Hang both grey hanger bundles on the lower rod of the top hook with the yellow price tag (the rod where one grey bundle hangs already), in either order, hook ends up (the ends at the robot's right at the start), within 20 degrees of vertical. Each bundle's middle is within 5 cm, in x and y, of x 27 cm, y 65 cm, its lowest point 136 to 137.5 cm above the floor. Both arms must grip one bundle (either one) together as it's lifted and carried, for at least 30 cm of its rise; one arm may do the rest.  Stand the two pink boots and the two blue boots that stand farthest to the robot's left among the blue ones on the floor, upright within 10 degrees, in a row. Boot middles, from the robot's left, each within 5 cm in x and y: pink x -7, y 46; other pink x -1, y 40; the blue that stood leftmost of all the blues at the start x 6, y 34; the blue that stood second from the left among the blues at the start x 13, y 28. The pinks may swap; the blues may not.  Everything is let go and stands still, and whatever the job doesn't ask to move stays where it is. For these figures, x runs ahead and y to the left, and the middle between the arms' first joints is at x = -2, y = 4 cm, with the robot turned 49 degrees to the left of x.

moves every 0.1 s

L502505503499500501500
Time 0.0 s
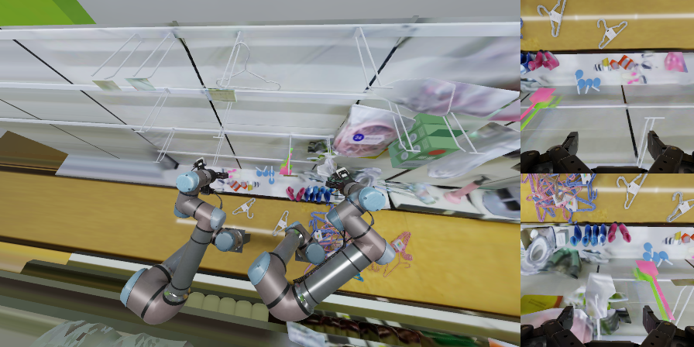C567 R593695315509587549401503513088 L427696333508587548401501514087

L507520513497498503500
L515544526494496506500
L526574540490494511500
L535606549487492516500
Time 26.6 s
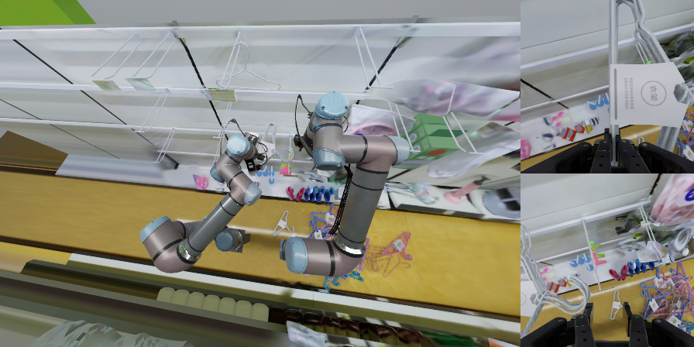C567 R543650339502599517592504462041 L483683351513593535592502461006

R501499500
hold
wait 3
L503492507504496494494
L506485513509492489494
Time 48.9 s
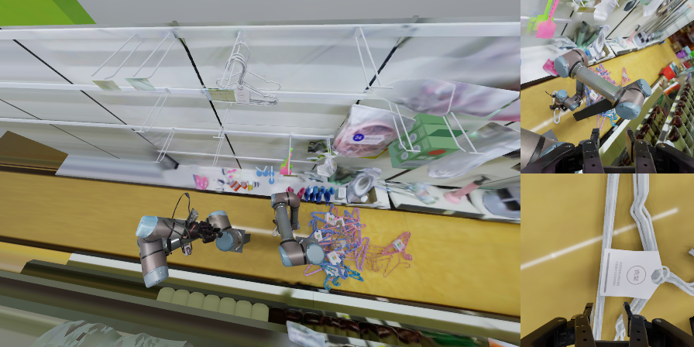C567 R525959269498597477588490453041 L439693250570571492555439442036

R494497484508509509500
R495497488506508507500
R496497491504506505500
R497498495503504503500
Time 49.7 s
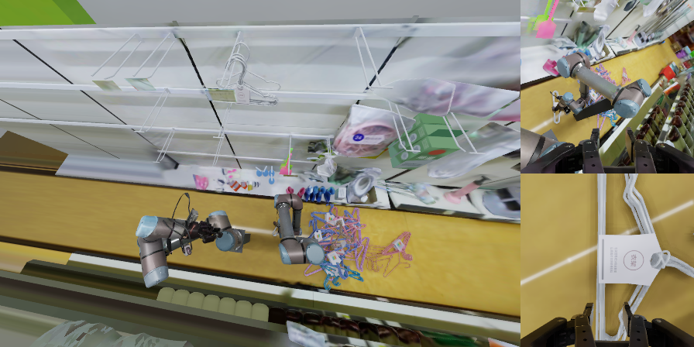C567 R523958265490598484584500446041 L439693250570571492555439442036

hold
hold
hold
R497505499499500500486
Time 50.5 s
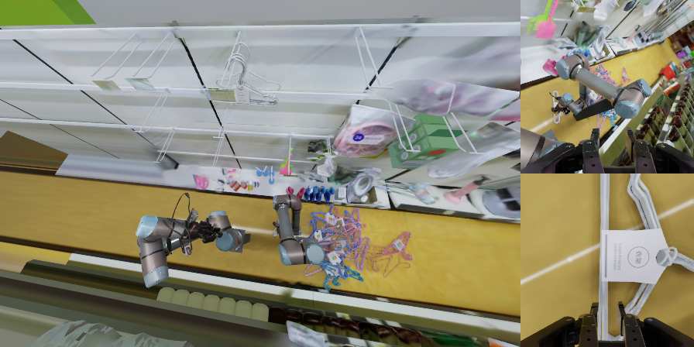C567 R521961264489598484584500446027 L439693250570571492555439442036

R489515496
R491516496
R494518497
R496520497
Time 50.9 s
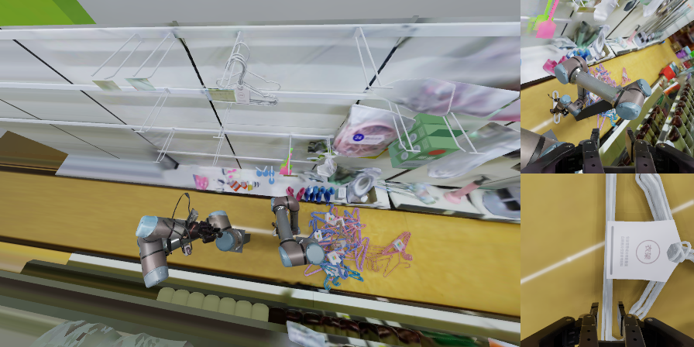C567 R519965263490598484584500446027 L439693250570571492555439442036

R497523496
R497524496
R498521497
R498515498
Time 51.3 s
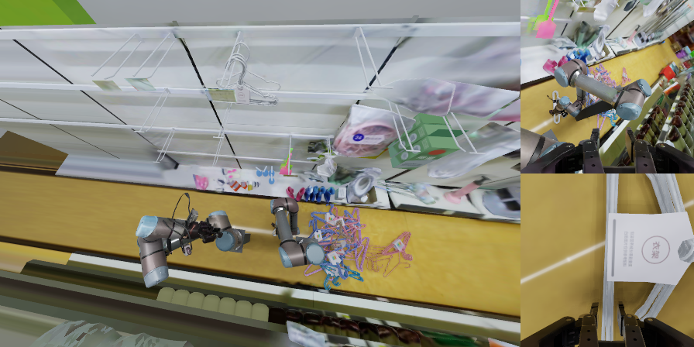C567 R518970262490598484584500447027 L439693250570571492555439442036

R499510499
R499506499500500500473
R500503500500500500473
R500502500500500500473
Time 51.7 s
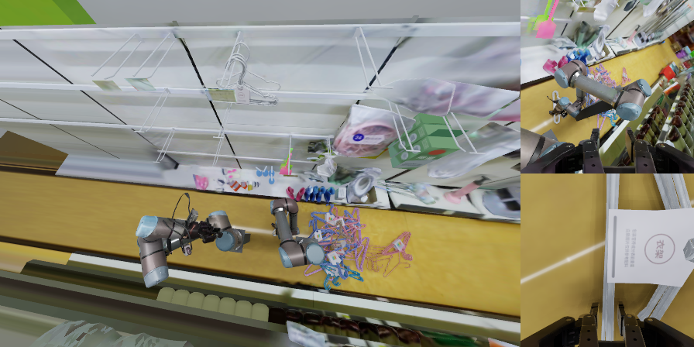C567 R518972262490598484584500447022 L439693250570571492555439442036

hold
R500501500500500500482
R500500500500500500495
R500500500500500500495
R500500500500500500495
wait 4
R500488500
R500475500
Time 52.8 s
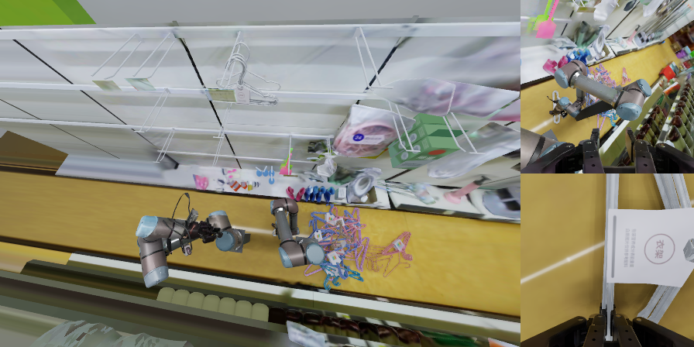C567 R518971262490598484584500447005 L439693250570571492555439442036

R497452506503498497495
R494432515507495493495
R492418519510493490495
R493432517508494491495
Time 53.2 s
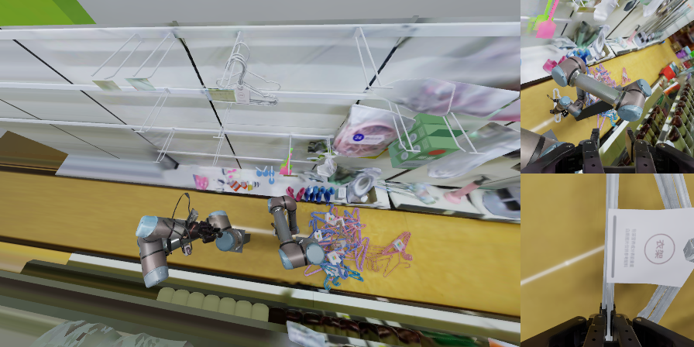C567 R517958264495599487586498449005 L439693250570571492555439442036

R491427517509493490495
R489423517510492489495
R487415518511491488495
R490431515510493490495
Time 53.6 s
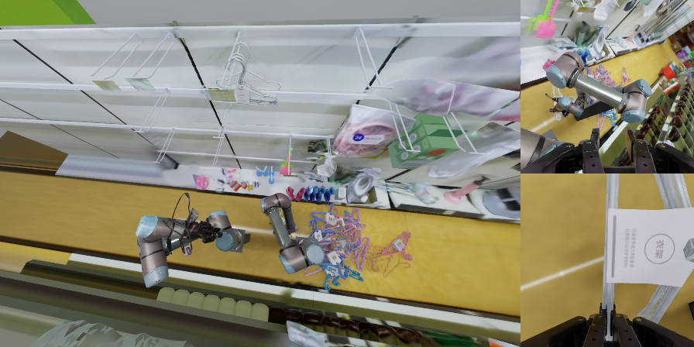C567 R515940268504600495589494454005 L439693250570571492555439442036

R488427515510492490495
R488423515511492490495
R486414516511491489495
R489431513509493491495
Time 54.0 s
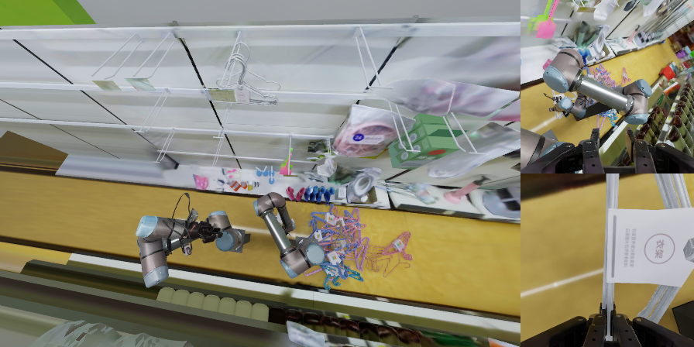C567 R512922272513599504591490460005 L439693250570571492555439442036

R488426513509492491495
R491447508507494493495
R494462506505496495495
R496477503503498497495
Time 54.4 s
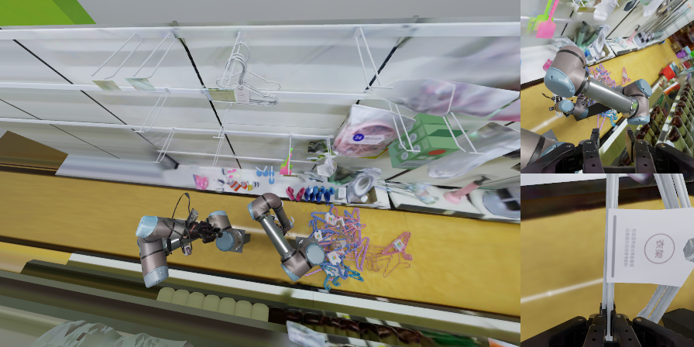C567 R509909274518598511592487464005 L439693250570571492555439442036

R498487502
R499493501
R500496501
R500498501
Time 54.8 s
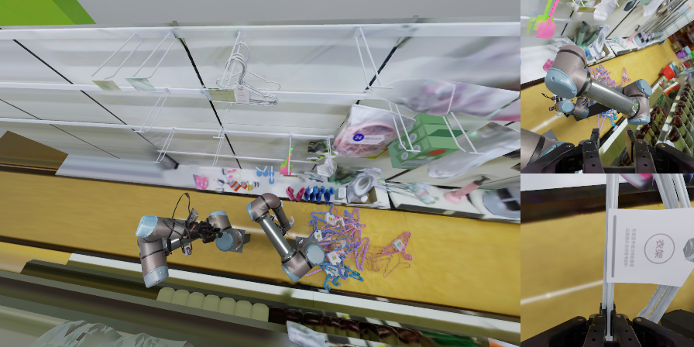C567 R509906274519597512592486464005 L439693250570571492555439442036

hold
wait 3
R497477503503497498495
R493453506506493495495
R490430509509491493495
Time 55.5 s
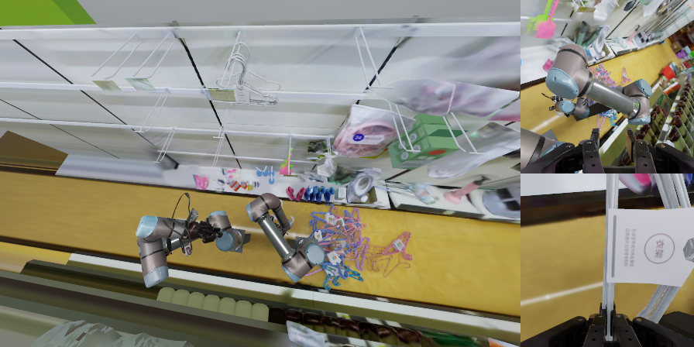C567 R508902275521597514593485466005 L439693250570571492555439442036

R488415511511489491495
R490431509509492493495
R490427510509492492495
R490423511509491492495
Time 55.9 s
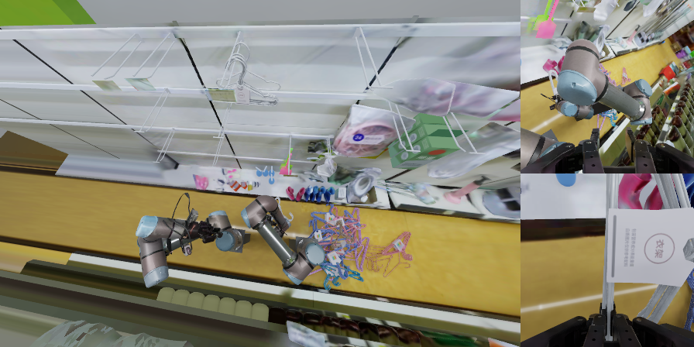C567 R506884278526594524594482472005 L439693250570571492555439442036

R490415513510490492495
R490407514510489491495
R493427511508492493495
R494425512508492493495
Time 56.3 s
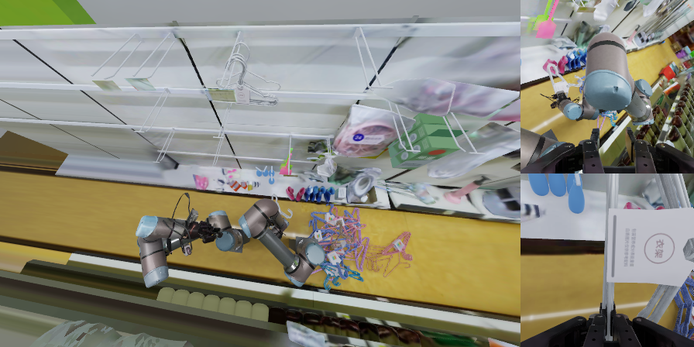C567 R503864281529590533595477478005 L439693250570571492555439442036

R494423513508491493495
R494415515509490493495
R495408517510489493495
R496428513508492495495
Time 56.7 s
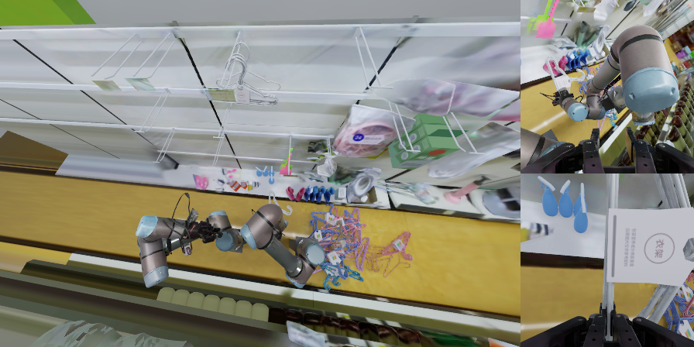C567 R502847284531586541595474482005 L439693250570571492555439442036

R498426514508492495495
R498423515508491495495
R499415518509490494495
R500408521509490494495
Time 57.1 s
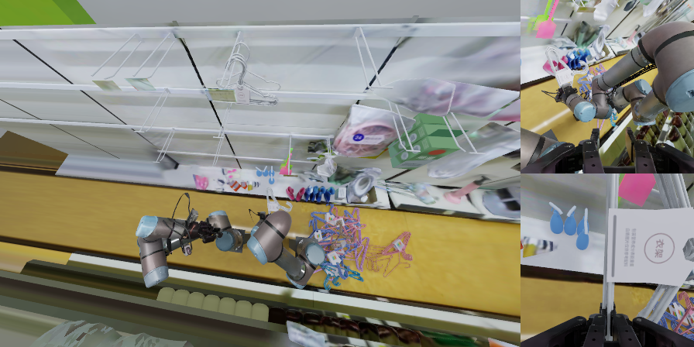C567 R501826288532581550595470488005 L439693250570571492555439442036

R501428516507492495495
R502426518507492495495
R503424519507492495495
R504416523508491495495
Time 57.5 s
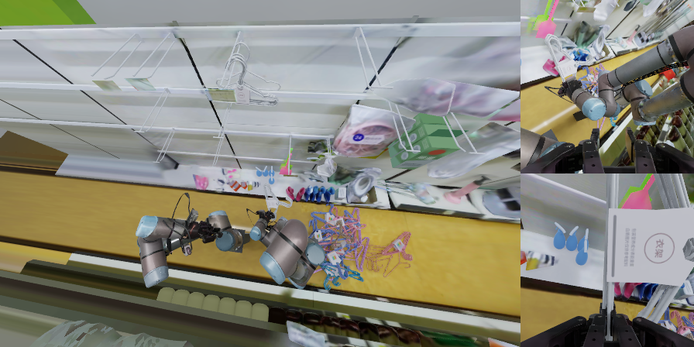C567 R501807293531576557594467493005 L439693250570571492555439442036

R505409526509490495495
R504429520507492496495
R505428522507492496495
R506426524507492496495
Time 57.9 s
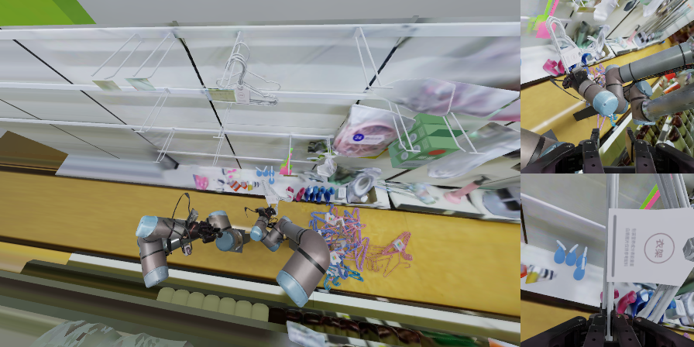C567 R502788298529571564593464498005 L439693250570571492555439442036

R507418528508492496495
R505434523507494496495
R506429525507494496495
R506426528507493496495
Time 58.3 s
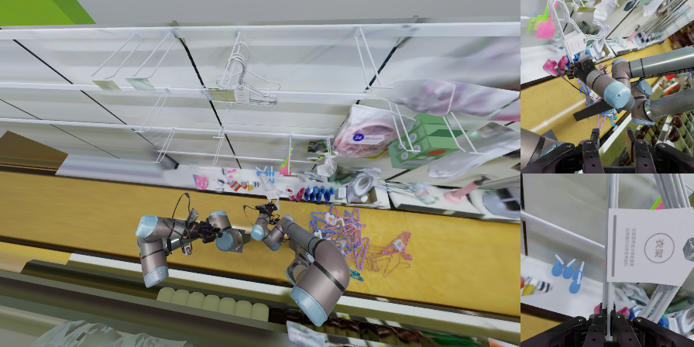C567 R504771304527566570592461501005 L439693250570571492555439442036

R507419532508492495495
R506435526506494496495
R507431529507494496495
R507428531507494495495
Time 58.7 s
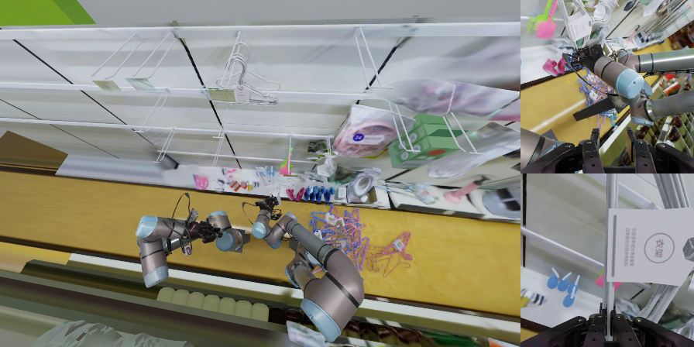C567 R505754311526561575590458504005 L439693250570571492555439442036

R508420536508493494495
R506436529506495495495
R506432532506494495495
R506429535507495494495
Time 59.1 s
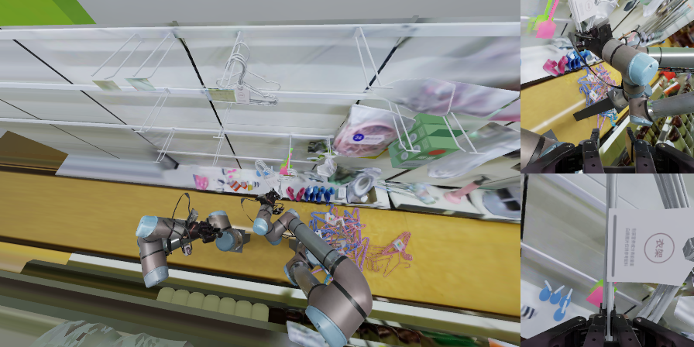C567 R507737319524556579588453506005 L439693250570571492555439442036

R506422540508494494495
R505437532506495495495
R504433535507495494495
R504430537507495493495
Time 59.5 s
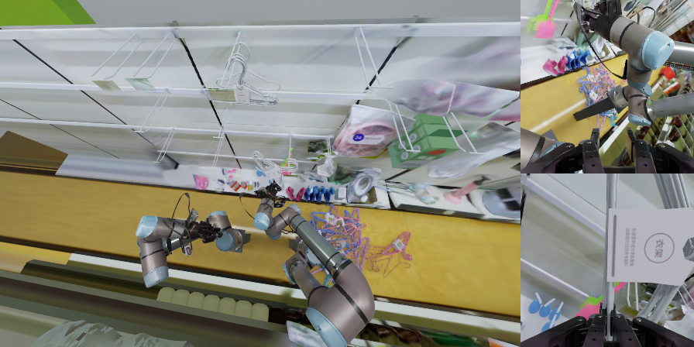C567 R508721328523550583586449507005 L439693250570571492555439442036

R503423543508495492495
R502438535506496493495
R502434538507496492495
R500433541507496491495
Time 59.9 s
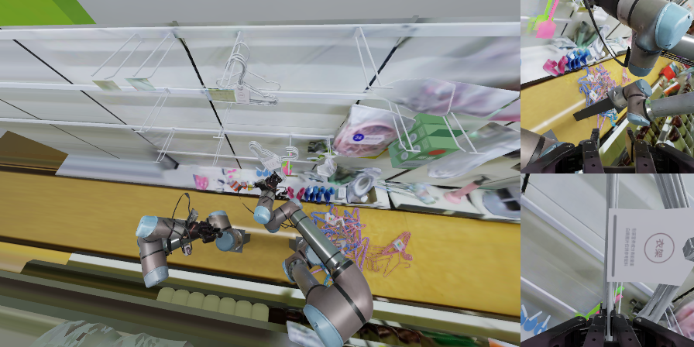C567 R509704337523544587582443507005 L439693250570571492555439442036

R499425546508496489495
R497420551508496488495
R498437540506497490495
R497436542507497490495
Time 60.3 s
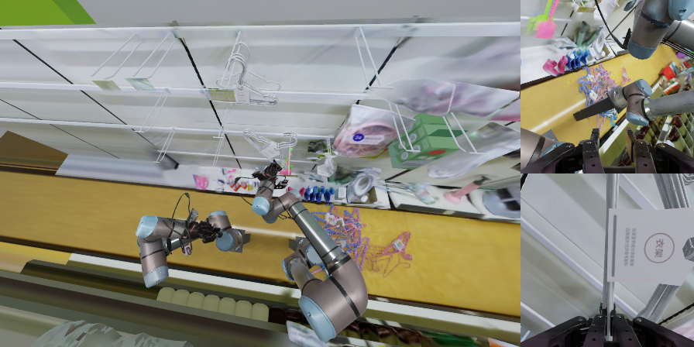C567 R508687347524536590576435506005 L439693250570571492555439442036

R494434544507497488495
R492428550508497486495
R493442540506498488495
R491440543506498487495
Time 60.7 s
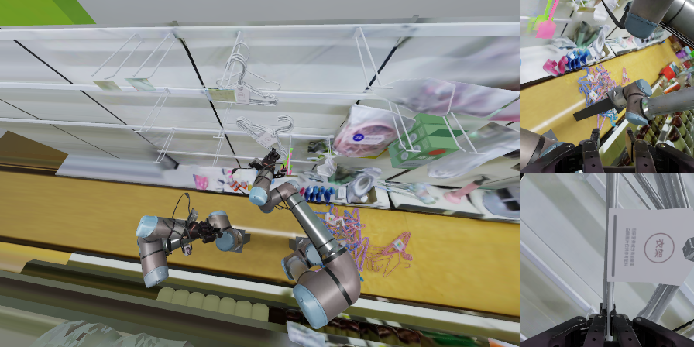C567 R507673357525529592570429504005 L439693250570571492555439442036

R489437546507498485495
R485431552507498483495
R482426556508498481495
R485442544506498485495
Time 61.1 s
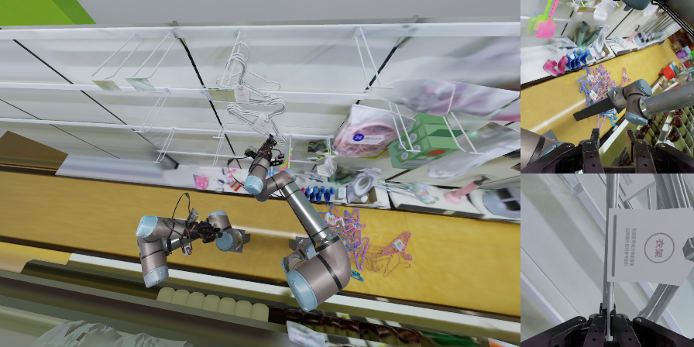C567 R503656370527520594559419500005 L439693250570571492555439442036

R482441546506499483495
R480440547507499482495
R484453538505499486495
R488466527504499490495
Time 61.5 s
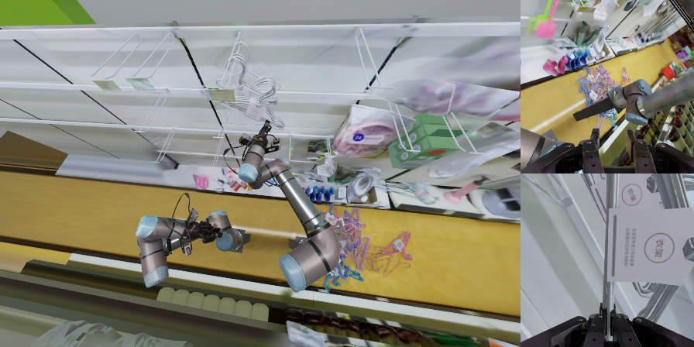C567 R499643380528511595547412497005 L439693250570571492555439442036

R493480516502500494495
R496490508501500497495
R498495504
R499498502
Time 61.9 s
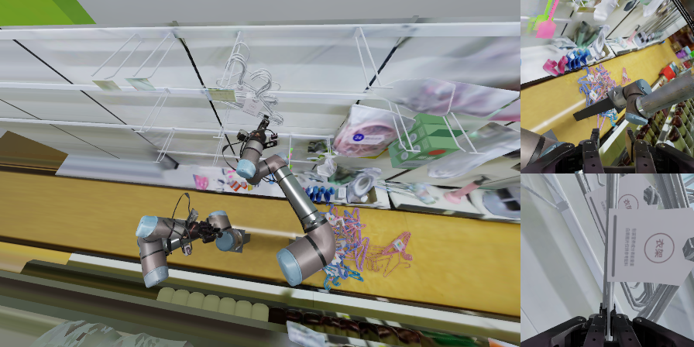C567 R498639383528509596544410496005 L439693250570571492555439442036

hold
hold
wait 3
R491489504501500500495
R483478508502501499495
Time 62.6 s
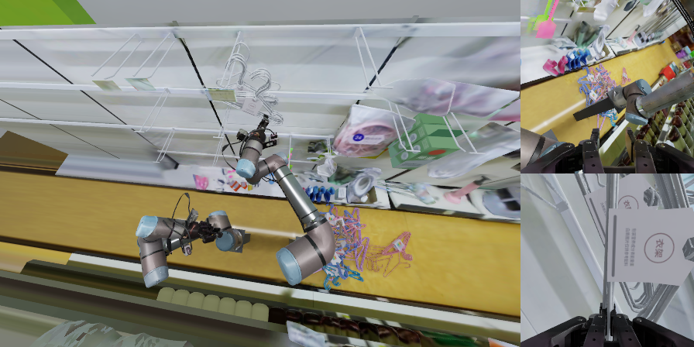C567 R497638383528509596544410495005 L439693250570571492555439442036

R475466512503501499495
R470459515503501498495
R475466512503501499495
R482476508
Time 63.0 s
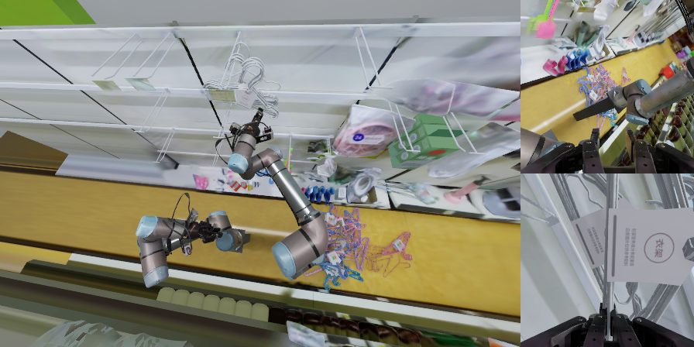C567 R492631386529506596543410493005 L439693250570571492555439442036

R490486504
R495493502
R498497501
hold
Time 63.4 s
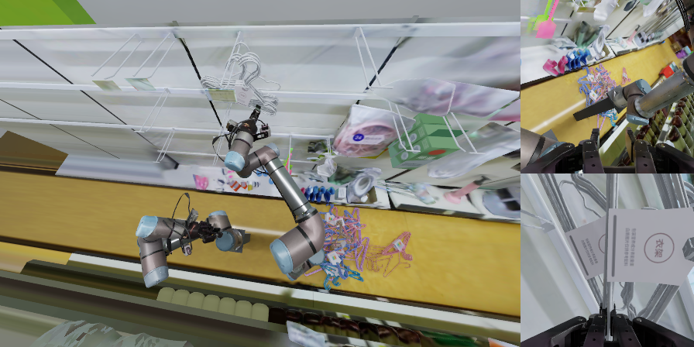C567 R489627387529505595543410492005 L439693250570571492555439442036

hold
hold
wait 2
R496502500499500500495
R492503501
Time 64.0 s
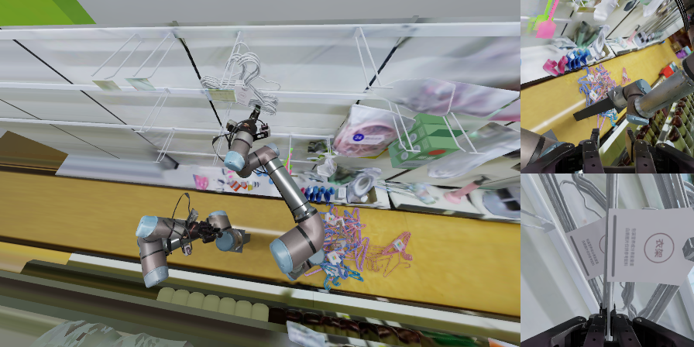C567 R489628387529505595543410492005 L439693250570571492555439442036

R487503501
R482504502
R480505503499500499495
R479506503
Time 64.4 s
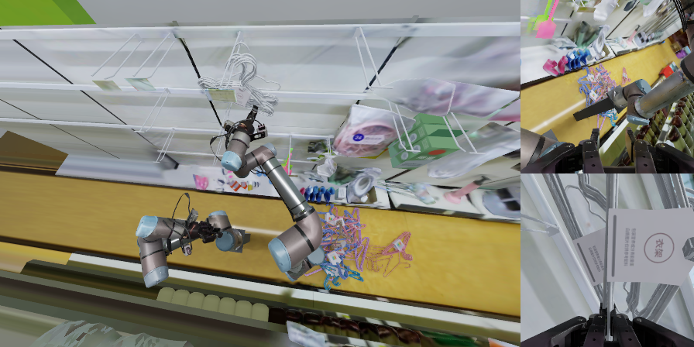C567 R485629388529506595543410493005 L439693250570571492555439442036

R481508502499500495495
R484510502499500491495
R493507500498500488495
R502504499498500486495
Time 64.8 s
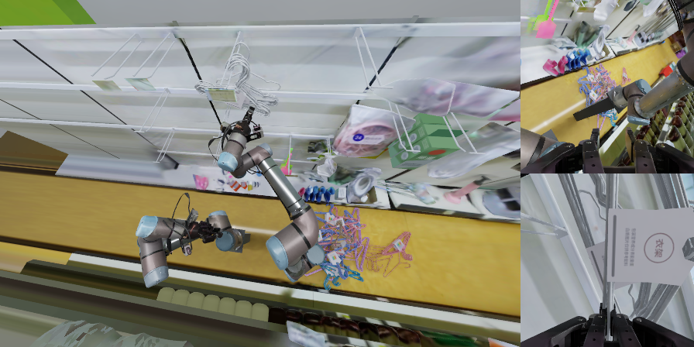C567 R481630388530505595537407494005 L439693250570571492555439442036

R508500499498500486495
R508500499499500489495
R510497499499500490495
R511496498499500491495
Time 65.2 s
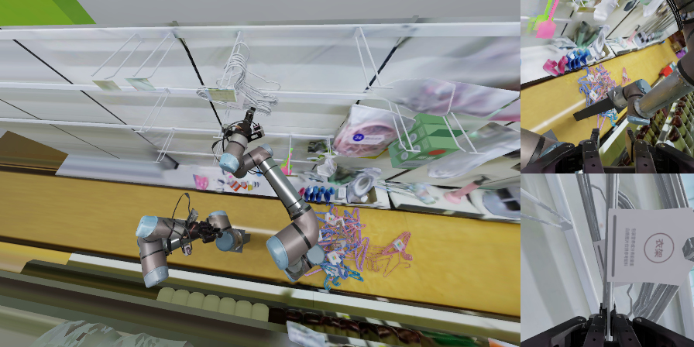C567 R483631388530503595527404495005 L439693250570571492555439442036

R511496498499500491495
R511495498499500491495
R510496498500500492495
R509496498500500492495
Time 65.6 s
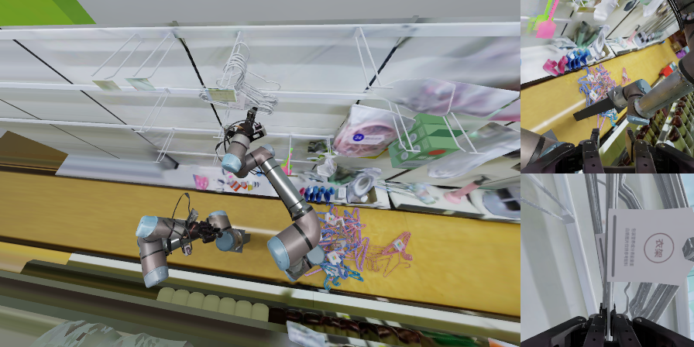C567 R485630388530502595520402496005 L439693250570571492555439442036

R509496498500500493495
R508496499499500493495
R508496499499500494495
R507497499499500494495
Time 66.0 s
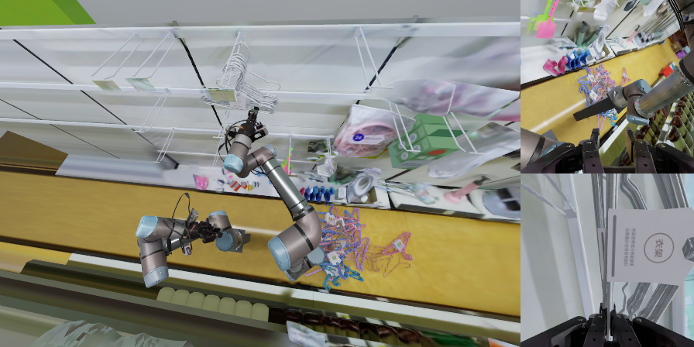C567 R487630387530501595514401496005 L439693250570571492555439442036

R507497499500500495495
R506497498500500495495
R506497498500500495495
R505497499500500496495
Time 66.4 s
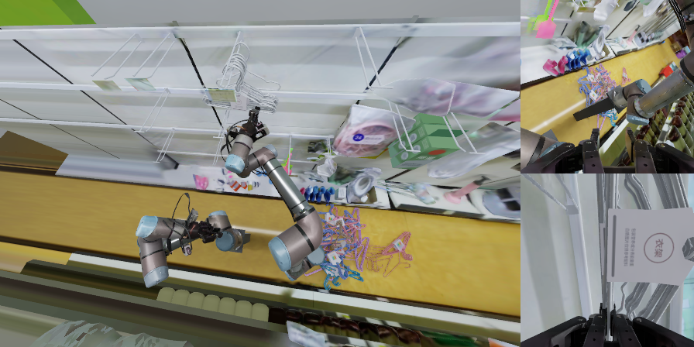C567 R489630387530500595510401497005 L439693250570571492555439442036

R505498499500500496495
R504499499500500496495
R504499499500500496495
R504499499500500496495
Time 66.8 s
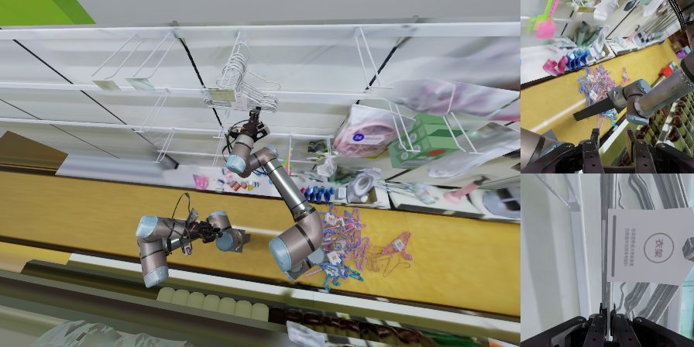C567 R490630387530499595506400497005 L439693250570571492555439442036

R505499499500500495495
R505500499499500495495
R505500499499500495495
R504500499499500495495
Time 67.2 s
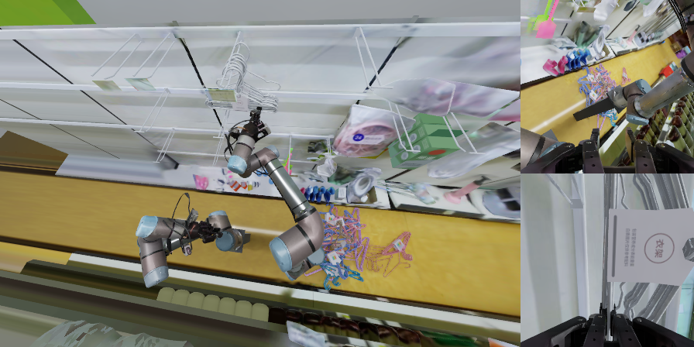C567 R491630387530498595502400497005 L439693250570571492555439442036

R503500499500500497495
R502500499
hold
hold
